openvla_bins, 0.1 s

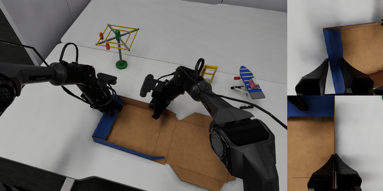R 33 39 776, -42 41 81, 31 -77 56, 2. L -132 59 758, 21 55 81, 88 26 -40, 30. Camera 689, 0 -59 -81

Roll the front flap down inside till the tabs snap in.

128 128 128 128 128 128 0 128 127 128 129 128 128 73
